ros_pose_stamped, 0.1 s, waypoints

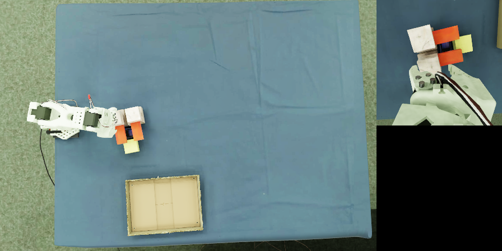R 157 -18 119, 16 -3 -99, -3 -100 2, 51. Camera 343 -103 1113, 3 8 -100, 100 -2 2
pose: {position: {x: 0.1574, y: -0.0180, z: 0.1187}, orientation: {x: 0.997, y: -0.014, z: 0.080, w: 0.013}}
gripper: {position: 0.0512}

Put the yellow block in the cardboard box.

pose: {position: {x: 0.1652, y: -0.0372, z: 0.1221}, orientation: {x: 0.981, y: -0.174, z: 0.079, w: 0.007}}
gripper: {position: 0.0575}
